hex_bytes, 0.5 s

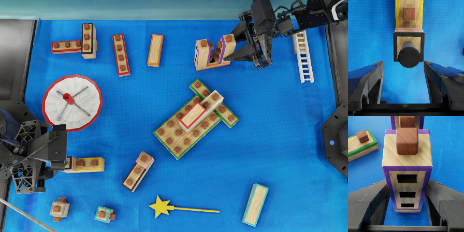R 127 740 412, -84 51 -17, -19 2 98, 31. L -293 719 117, 26 97 2, 7 0 -100, 42. Camera 791, -2 95 30, 100 2 0

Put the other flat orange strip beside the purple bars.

800800800800800800FFF8EF7D060B87D81393D5E5
